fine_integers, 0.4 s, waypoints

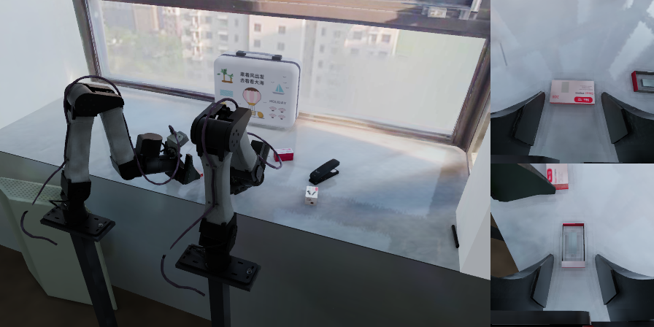R 299 -121 19, 43 75 -51, 86 -50 -1, 64. L 341 37 25, 86 -41 -30, -43 -90 0, 86. Camera -645 -562 794, 78 31 -55, 37 -93 0
29915,-12070,1903,-20488,-11748,-11693,6380,34134,3678,2473,22853,-5253,16735,8579

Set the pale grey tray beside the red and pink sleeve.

29647,-12022,1890,-20587,-11662,-11527,6458,34196,3795,5152,23179,-5021,16600,8680
